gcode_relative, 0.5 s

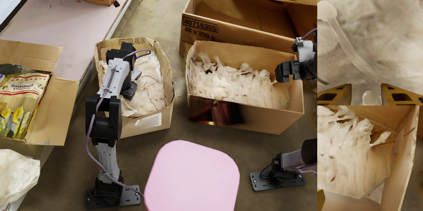R 270 -356 308, 48 -1 -88, 1 -100 2, 94. L 359 241 133, 7 9 -99, -53 -84 -12, 27. Camera -310 177 1145, 51 -6 -86, -11 -99 0

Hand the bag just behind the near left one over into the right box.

T2 G91 G1 X-1.3 Y0.4 Z-0.3 A0.0 B0.1 C0.0 S26.1
